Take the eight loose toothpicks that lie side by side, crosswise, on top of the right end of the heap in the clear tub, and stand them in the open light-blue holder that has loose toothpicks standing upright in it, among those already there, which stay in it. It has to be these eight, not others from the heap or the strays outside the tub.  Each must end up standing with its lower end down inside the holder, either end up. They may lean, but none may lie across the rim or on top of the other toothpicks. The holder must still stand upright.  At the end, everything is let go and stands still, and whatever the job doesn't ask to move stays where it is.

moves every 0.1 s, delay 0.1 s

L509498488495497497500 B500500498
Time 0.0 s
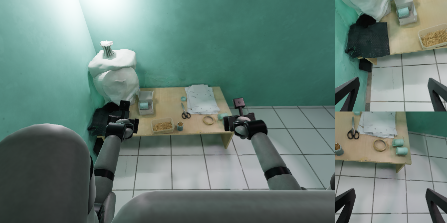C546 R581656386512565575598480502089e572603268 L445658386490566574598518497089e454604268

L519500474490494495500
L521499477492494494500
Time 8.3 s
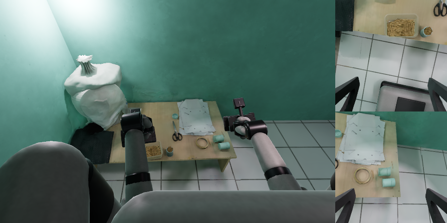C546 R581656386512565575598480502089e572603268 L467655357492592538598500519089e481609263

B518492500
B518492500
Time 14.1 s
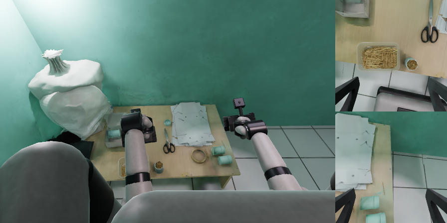C546 R581656386512565575598480502089e572603268 L467655357493592538598500519089e481609263

R500522501e500522500 L498523499e499523499
R500522500e500522500 L499523500e500523499
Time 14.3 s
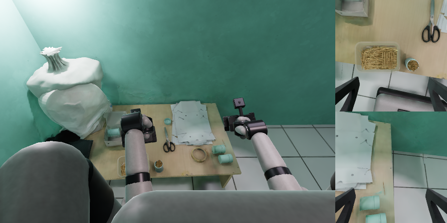C546 R581655386512565575598480502089e572603268 L467655357493592538598500519089e481609263

R500523500e500522500 L499523500e500523500
R500523500e500522500 L499523500e500522499
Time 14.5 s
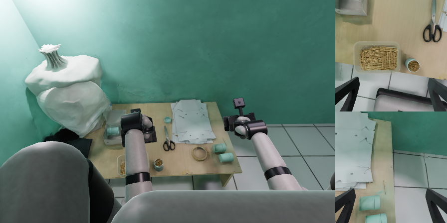C546 R581655386512565575598480502089e572603268 L467655357493592538598500519089e481609263

R500523500e500522500 L499523499e500523499
R500523500e500522500 L499524499e500523499
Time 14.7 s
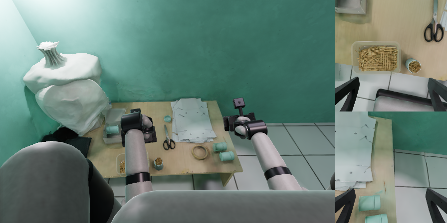C546 R581655386512565575598480502089e572603268 L467655357493592538598500519089e481609263

R500523500e500522500 L498523500e500523499
R500523499e500522500 L498523500e499522500
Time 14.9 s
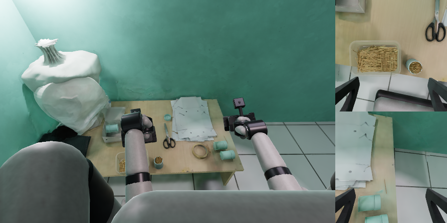C546 R581655386512565575598480502089e572603268 L467655357492592538598500519089e481609263

R500523499e500522500 L499523499e499523499
R501523500e500522500 L499524499e500523499
